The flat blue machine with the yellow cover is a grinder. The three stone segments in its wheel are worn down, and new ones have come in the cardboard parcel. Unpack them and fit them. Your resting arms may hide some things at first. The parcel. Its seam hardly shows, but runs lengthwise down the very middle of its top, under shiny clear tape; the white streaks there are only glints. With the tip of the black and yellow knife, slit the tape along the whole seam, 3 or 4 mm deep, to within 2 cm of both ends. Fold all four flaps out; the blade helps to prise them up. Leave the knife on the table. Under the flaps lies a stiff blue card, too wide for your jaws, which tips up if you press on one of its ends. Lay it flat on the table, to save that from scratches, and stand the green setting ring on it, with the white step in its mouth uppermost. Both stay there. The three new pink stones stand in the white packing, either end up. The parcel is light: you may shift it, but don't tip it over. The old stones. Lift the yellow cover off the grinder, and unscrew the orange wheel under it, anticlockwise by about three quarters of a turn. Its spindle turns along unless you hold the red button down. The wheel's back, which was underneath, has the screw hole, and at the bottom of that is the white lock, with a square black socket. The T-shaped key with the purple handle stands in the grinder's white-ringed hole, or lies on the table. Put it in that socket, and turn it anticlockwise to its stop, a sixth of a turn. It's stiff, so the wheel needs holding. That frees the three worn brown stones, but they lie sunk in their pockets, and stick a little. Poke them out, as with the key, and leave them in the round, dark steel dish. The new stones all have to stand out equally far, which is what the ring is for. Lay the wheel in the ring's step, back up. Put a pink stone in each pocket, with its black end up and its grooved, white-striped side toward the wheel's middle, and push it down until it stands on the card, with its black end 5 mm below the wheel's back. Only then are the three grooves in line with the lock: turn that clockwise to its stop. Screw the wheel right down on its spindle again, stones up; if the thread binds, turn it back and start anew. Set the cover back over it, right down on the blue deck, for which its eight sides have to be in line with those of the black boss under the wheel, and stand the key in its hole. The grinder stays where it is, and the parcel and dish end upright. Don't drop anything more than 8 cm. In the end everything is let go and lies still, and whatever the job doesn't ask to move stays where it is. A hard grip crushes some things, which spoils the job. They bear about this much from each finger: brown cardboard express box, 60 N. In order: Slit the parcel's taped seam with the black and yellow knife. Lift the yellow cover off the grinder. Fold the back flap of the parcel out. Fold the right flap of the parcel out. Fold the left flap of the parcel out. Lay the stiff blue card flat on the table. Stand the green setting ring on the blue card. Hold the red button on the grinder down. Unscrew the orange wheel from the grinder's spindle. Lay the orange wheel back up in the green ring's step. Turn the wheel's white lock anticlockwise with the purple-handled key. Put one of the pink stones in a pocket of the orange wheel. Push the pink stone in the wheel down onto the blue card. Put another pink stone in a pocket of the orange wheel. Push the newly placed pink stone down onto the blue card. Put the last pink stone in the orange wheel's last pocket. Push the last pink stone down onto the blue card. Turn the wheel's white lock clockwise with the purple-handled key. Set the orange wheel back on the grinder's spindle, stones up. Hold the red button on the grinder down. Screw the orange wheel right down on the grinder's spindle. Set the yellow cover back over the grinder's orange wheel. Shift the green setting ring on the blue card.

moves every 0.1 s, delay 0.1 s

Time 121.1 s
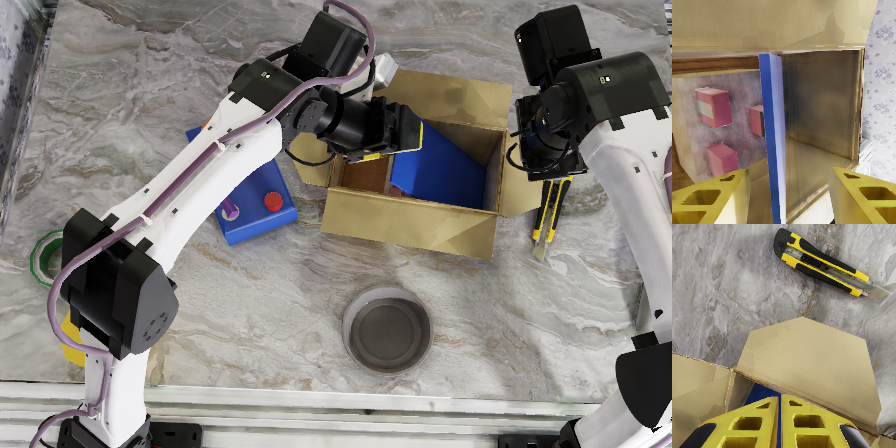C570 R562682342513595529510528404000 L521688346570571505571431485038

L501509502
L501509502
L501506502
L501502502
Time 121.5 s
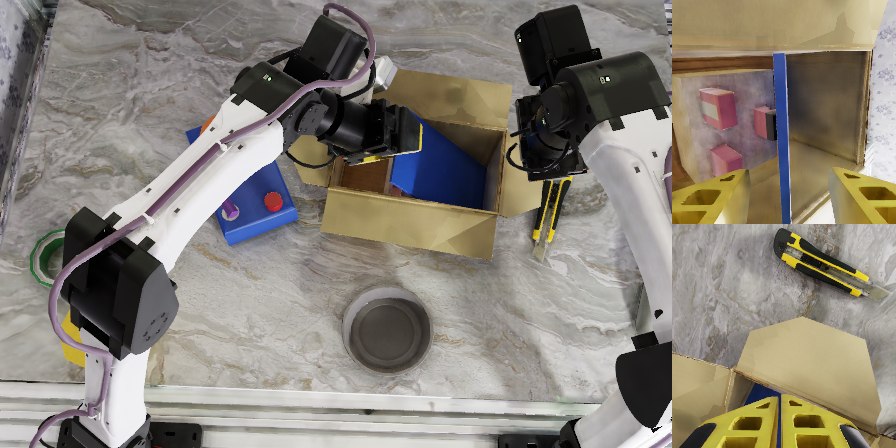C570 R562682342513595529510528404000 L521690346570571506571431486038

L501501501
hold
hold
hold
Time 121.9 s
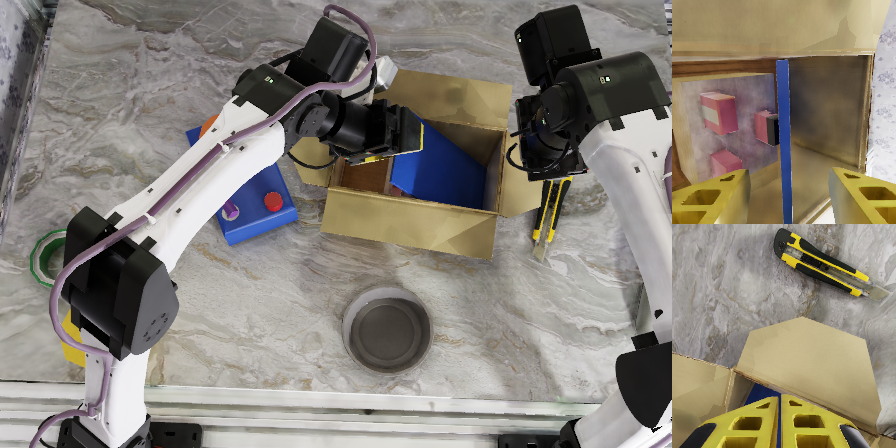C570 R562682342513595529510528404000 L522690347570571507571431487038

L500499500500500501461
L500500500500500501461
L500499500499500500483
hold
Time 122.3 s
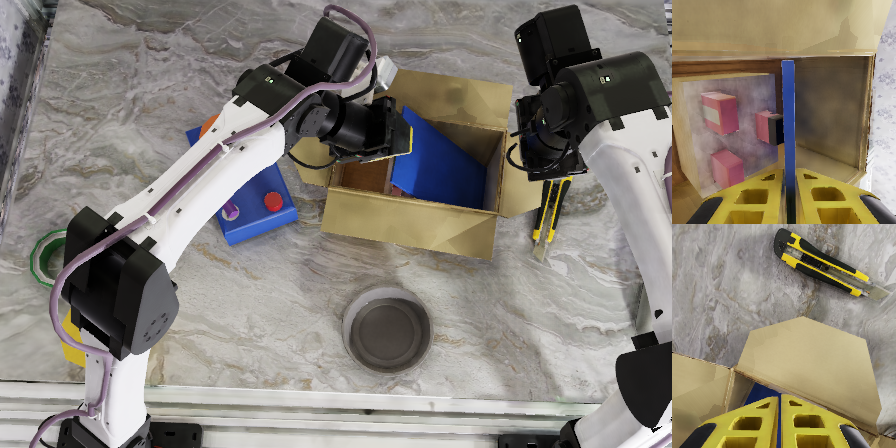C570 R562682342513595529510528404000 L522690347570571507572431487003

hold
hold
hold
hold
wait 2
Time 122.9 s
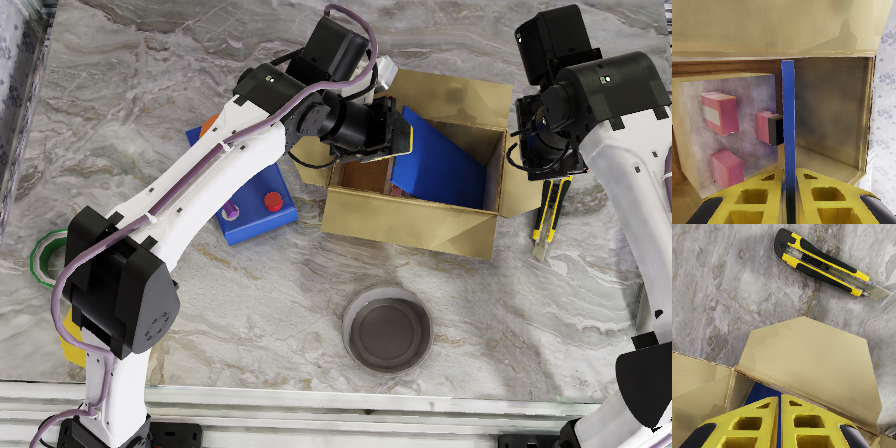C570 R562682342513595529510528404000 L522690347570572507572431487003

hold
R500501500500500500540 L490490497498500501497
R500501500500500500540 L481480495497500502497
R500501500500500500540 L477467496497500500497
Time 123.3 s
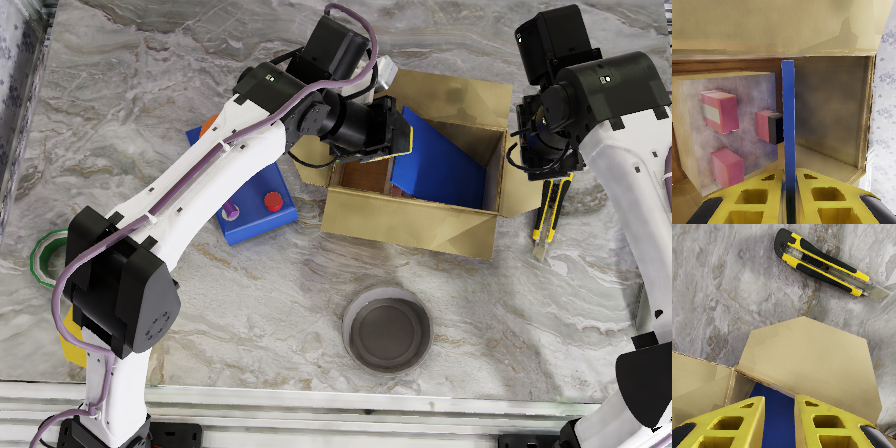C570 R562682342513595529510528404026 L521690346569572506572432488003

R500501500500500500521 L477457497498501497497
R500501500500500500514 L480465497498501496497
L485463496498501493497
L490460494497501490497
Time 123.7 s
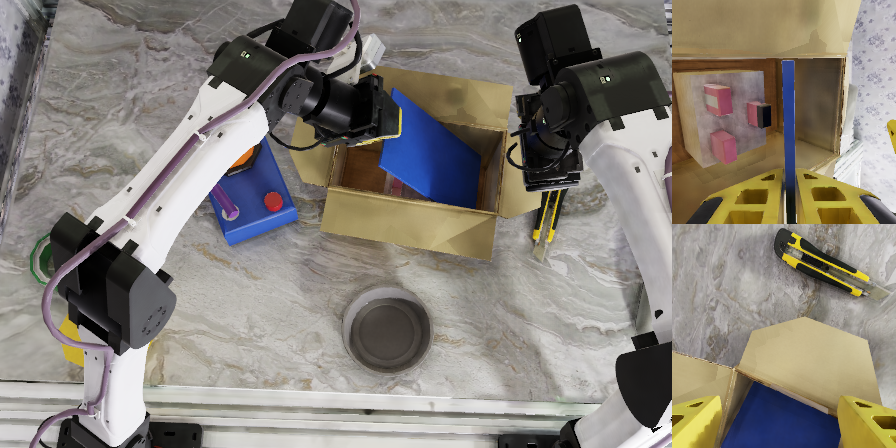C570 R562682342513595529510528404059 L517680348570571506571431489003

L493455494498501489497
L493448497499501486497
L493447496497500486497
L493453496496500487497
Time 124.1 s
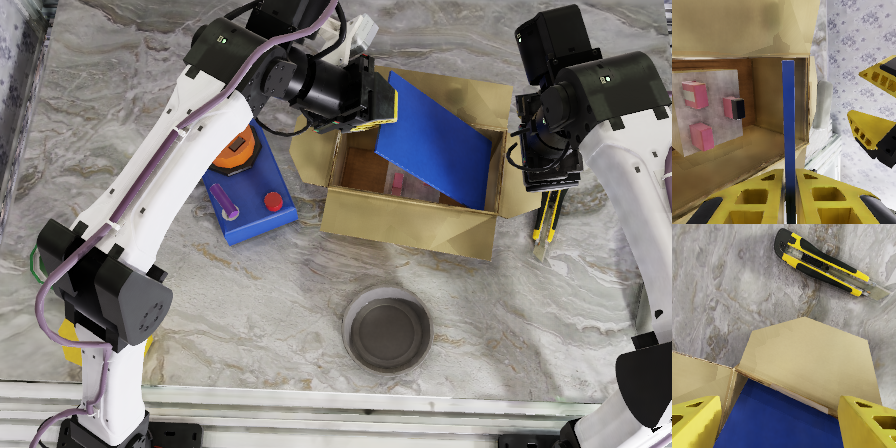C570 R562682342513595529510528404059 L516669348576565505565425489003

L494453498497500486497
L495457500497501486497
L496468501497501489497
L495475501499499492497
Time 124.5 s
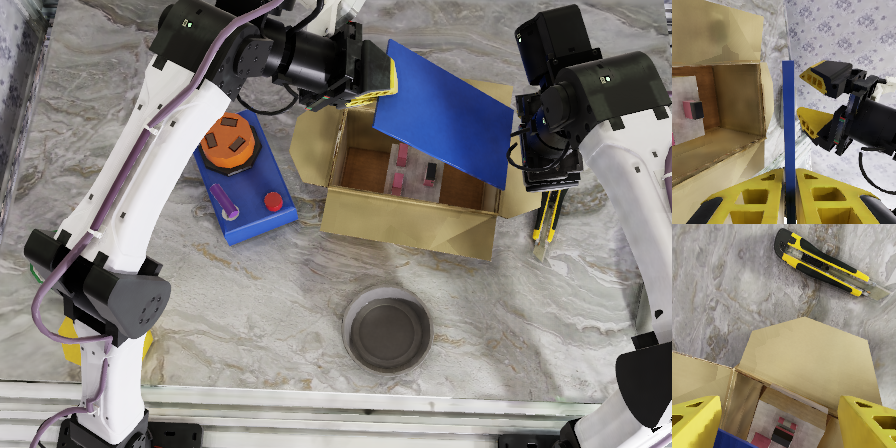C570 R562682342513595529510528404059 L516654348584554506554417488003

L494482499501498494497
L486493489498493497497
L476498479498488499497
L470490472500485500497
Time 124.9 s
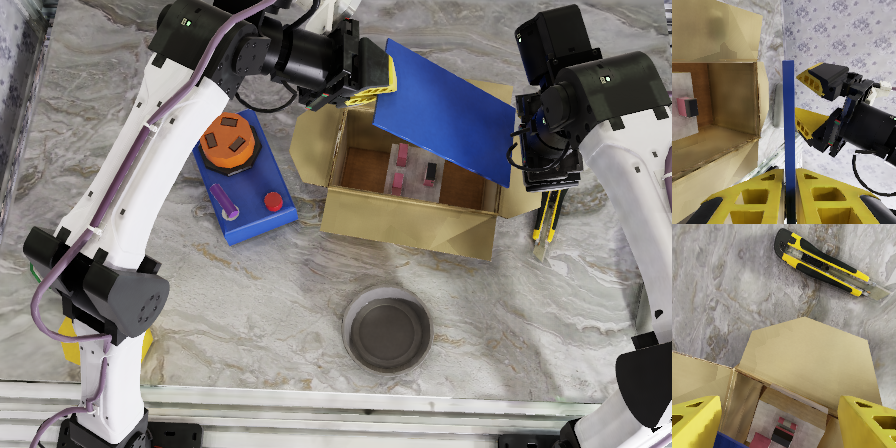C570 R562682342513595529510528404059 L515658347584555504555416496003

L467476474506482500497
L468476477507480501497
L472485482505482502497
L470491483502480505497
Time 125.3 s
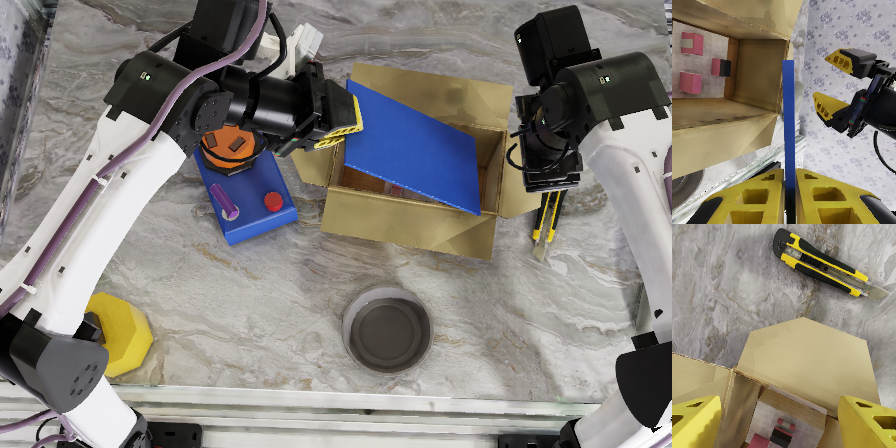C570 R562682342513595528510527404059 L505658337579559513559419508003

L470493480501479507497
L473492481502482506497
L470488476502483506497
L465488473500483508497
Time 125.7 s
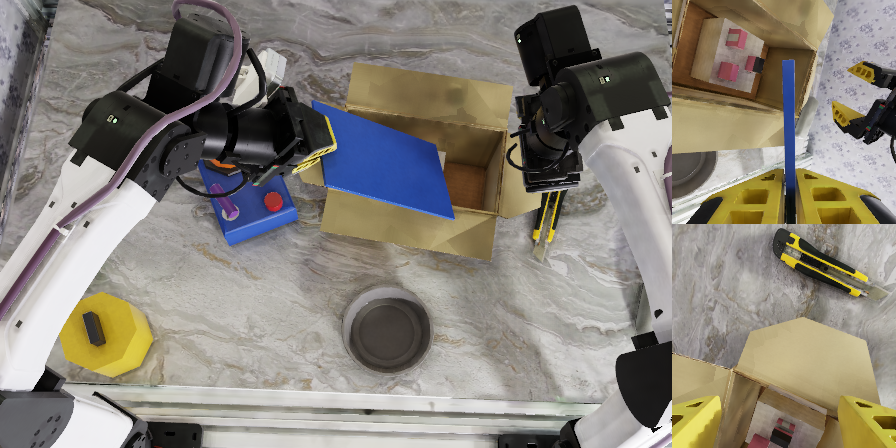C570 R562682342513595528510527404059 L497658331572565524562424519003

L461492468498483509497
L458492465498485509497
L456493464499487508497
L455494464499488508497
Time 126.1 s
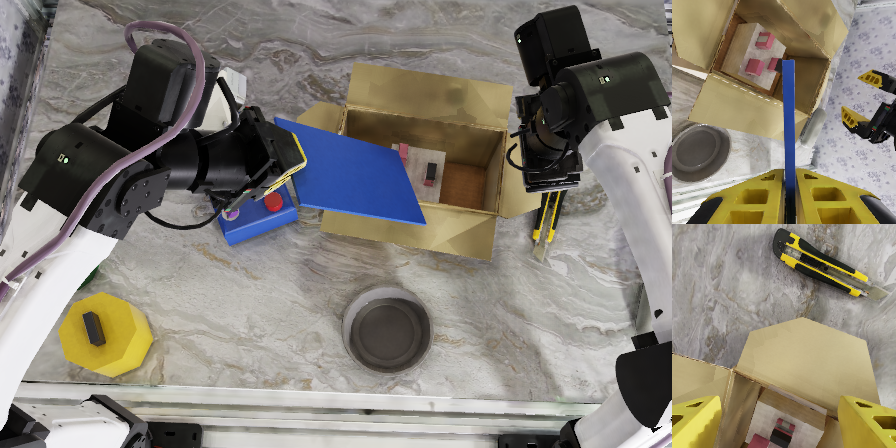C570 R562682342513595528510527404059 L488655324564570532564429528003

L454496464499488507497
L452499464500488506497
L453501465500489506497
L452501467502489504497
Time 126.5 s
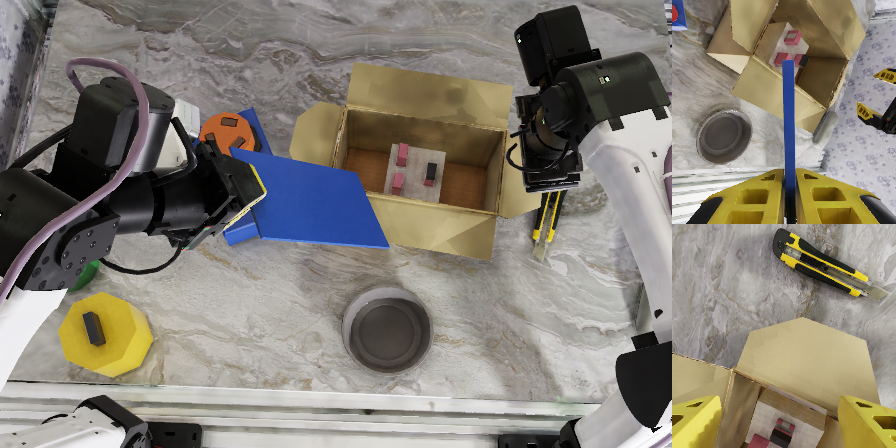C570 R562682342513595528510527404059 L478653313557574536566432533003

L452500469504489503497
L459502474505491502497
L464510474506491502497
L468520474507492502497
